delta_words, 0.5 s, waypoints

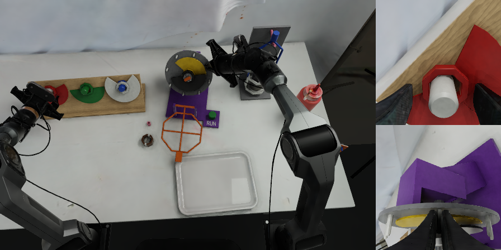R 67 687 532, -52 70 48, 51 71 -48, 5. L -501 766 472, -5 52 85, 74 59 -31, 58. Camera 871, -1 91 42, 100 1 0

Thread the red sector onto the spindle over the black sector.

R left 2 up 1 near 1 tipaway 0 close 5 L right 3 away 3 tipaway 0 open 1
